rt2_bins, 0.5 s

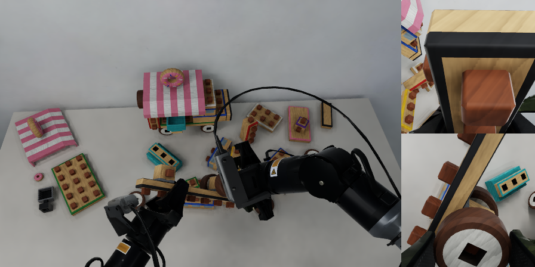R 252 -55 235, 28 53 -80, 84 28 47, 51. L 243 49 251, 84 -54 -4, -28 -50 82, 31. Camera 14 15 800, 54 -3 -84, -5 -100 0

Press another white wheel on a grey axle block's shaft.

0 128 128 129 128 128 128 228 128 129 127 129 129 128 255
